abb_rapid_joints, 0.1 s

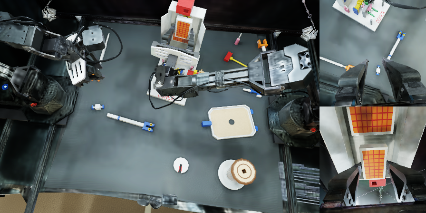R joints 0 37 -13 -84 102 -64, 205 -14 229, 98 -21 1, 21 98 0, 50. L joints -4 -42 44 15 59 -29, 32 229 209, 18 -50 -85, -94 -35 0, 27. Camera -305 21 802, 38 2 -93, 9 -100 1
T_ROB_R: MoveAbsJ [0.2,37.2,-12.6,-84.4,102.3,-63.7], vmax, fine, tool0;
T_ROB_R: g_MoveTo 49.8;
T_ROB_L: MoveAbsJ [-3.6,-42.3,44.1,14.8,59.3,-29.1], vmax, fine, tool0;
T_ROB_L: g_MoveTo 27.0;

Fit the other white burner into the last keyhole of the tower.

T_ROB_R: MoveAbsJ [-0.1,37.4,-12.9,-84.5,102.3,-63.8], vmax, fine, tool0;
T_ROB_R: g_MoveTo 8.2;
T_ROB_L: g_MoveTo 28.1;
